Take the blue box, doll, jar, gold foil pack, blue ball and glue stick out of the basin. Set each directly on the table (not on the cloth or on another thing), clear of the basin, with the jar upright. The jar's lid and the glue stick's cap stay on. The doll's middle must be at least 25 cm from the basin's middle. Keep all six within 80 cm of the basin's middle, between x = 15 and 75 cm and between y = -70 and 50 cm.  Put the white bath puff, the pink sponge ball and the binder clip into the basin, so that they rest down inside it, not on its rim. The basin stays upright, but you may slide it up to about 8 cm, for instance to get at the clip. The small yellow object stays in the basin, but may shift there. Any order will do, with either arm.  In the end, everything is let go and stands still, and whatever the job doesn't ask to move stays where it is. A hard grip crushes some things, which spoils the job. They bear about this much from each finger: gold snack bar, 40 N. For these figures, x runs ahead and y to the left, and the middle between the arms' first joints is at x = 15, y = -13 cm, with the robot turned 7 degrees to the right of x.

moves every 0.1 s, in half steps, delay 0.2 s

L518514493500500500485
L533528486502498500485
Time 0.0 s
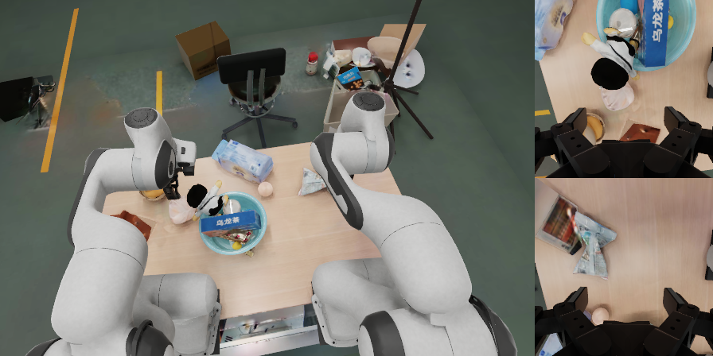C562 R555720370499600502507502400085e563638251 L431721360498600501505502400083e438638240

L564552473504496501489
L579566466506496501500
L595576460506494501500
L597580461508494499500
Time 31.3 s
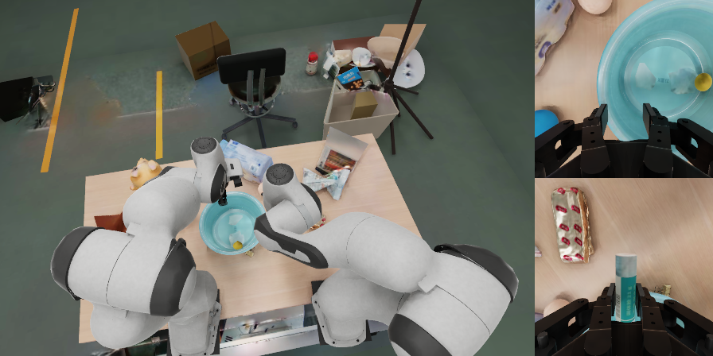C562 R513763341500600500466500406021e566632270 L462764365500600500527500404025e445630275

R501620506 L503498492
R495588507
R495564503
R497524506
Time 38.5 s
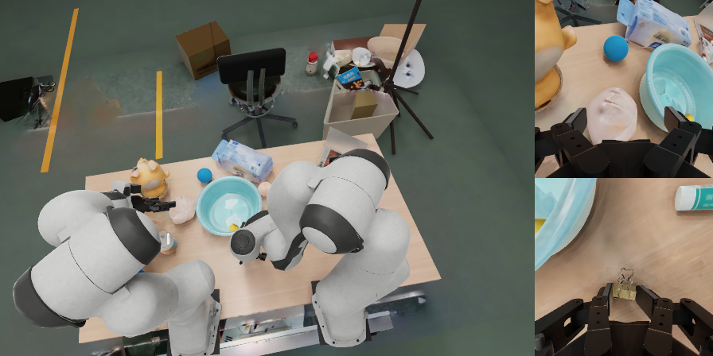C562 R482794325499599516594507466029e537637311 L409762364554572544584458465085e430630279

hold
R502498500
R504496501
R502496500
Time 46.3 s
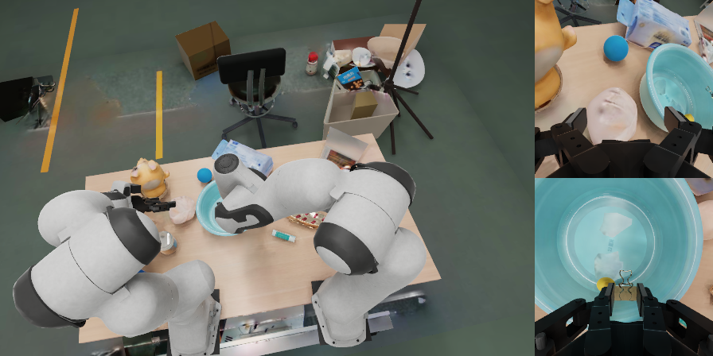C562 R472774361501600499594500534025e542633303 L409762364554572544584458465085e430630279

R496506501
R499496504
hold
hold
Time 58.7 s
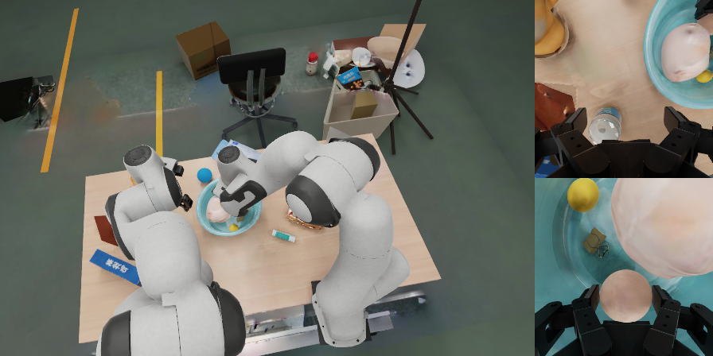C562 R471789377501600500416501554068e533644325 L420750353500600500598500481085e465639253

hold
hold
hold
hold
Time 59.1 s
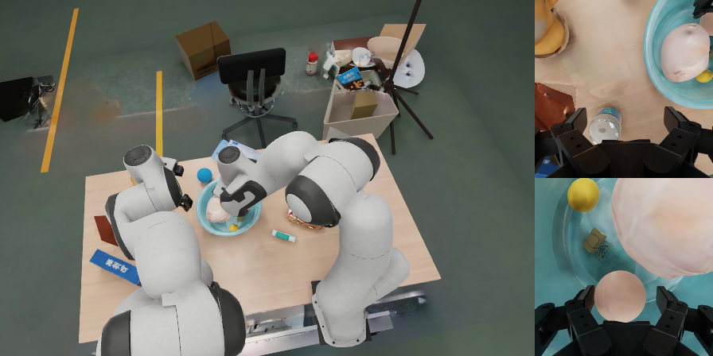C562 R471789377501600500416501554070e533644325 L420750353500600500598500481085e465639253

hold
hold
hold
R500480500
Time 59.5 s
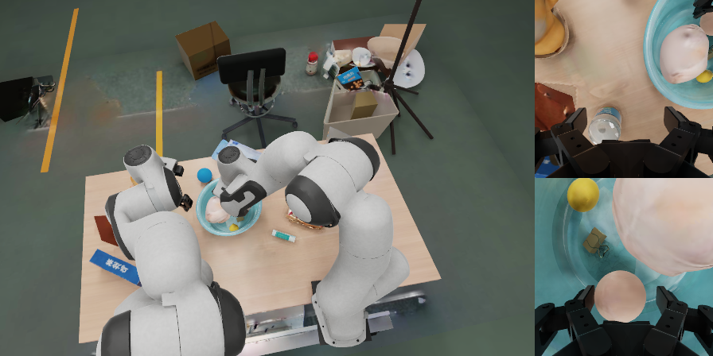C562 R471789377501600500416501554070e534643324 L420750353500600500598500481085e465639253

R500460500
R504422499
R509400496
R529388487
R542388479
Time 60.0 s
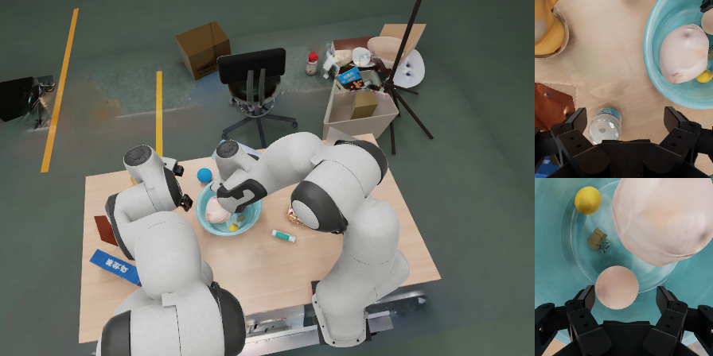C562 R471776378501600500416501554070e538639316 L420750353500600500598500481085e465639253

R569414470
R581436466
R577476467
R564494475
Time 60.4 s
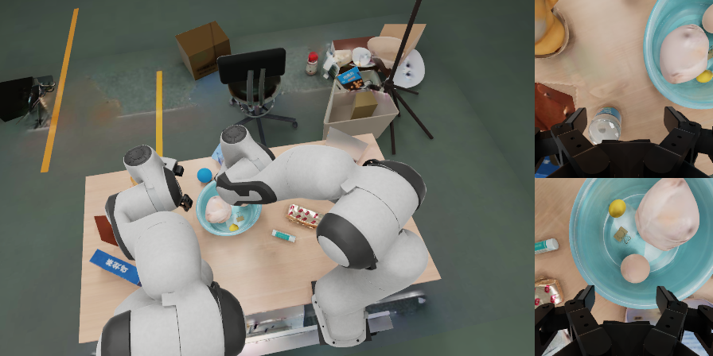C562 R482757373501600500416501554070e547632300 L420750353500600500598500481085e465639253

R531504487
R511502498
hold
hold
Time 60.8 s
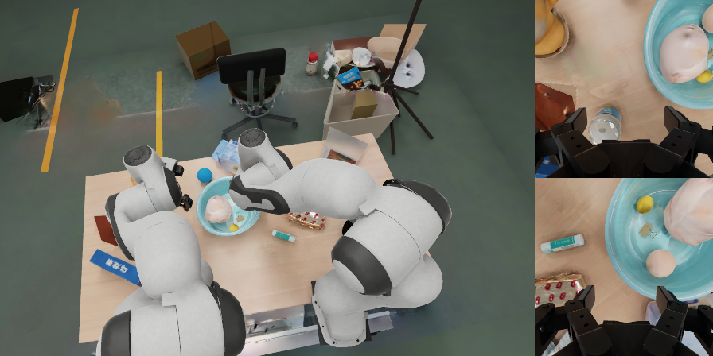C562 R490756370501600500416501554070e551630291 L420750353500600500598500481085e465639253

hold
hold
hold
hold
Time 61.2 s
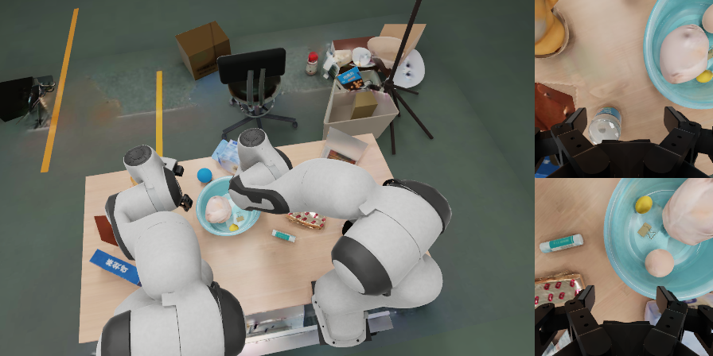C562 R490756370501600500416501554070e551630291 L420750353500600500598500481085e465639253

hold
hold
hold
hold
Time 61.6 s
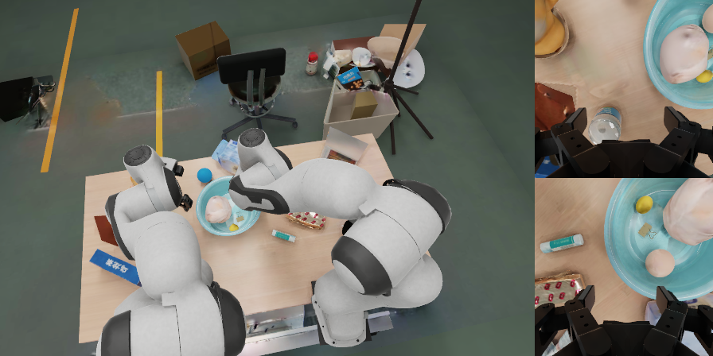C562 R490756370501600500416501554070e551630291 L420750353500600500598500481085e465639253

hold
hold
hold
hold
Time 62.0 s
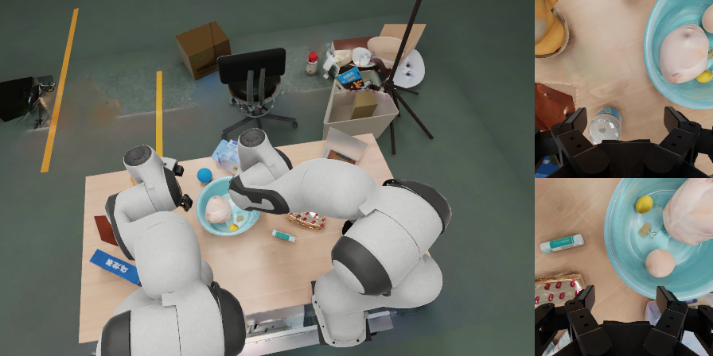C562 R490756370501600500416501554070e551630291 L420750353500600500598500481085e465639253

done
